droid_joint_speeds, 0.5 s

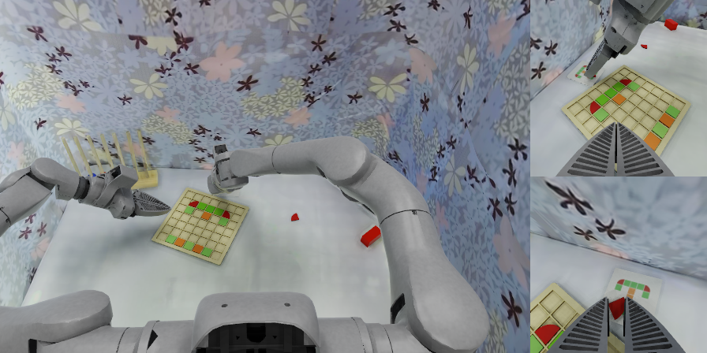R joints 24 1 -127 -67 147 -11 -38, 663 108 35, 54 15 -83, 27 -96 0, 21. L joints 19 80 68 -90 -45 8 -57, 530 260 88, 25 -67 -70, -94 -35 0, 0. Camera -136 0 998, 66 -2 -75, -2 -100 2

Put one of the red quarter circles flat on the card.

[-0.01, 0.01, 0.00, 0.03, 0.00, -0.01, 0.01, 0.91, 0.09, -0.01, -0.12, 0.00, 0.02, 0.02, -0.01, 1.00]
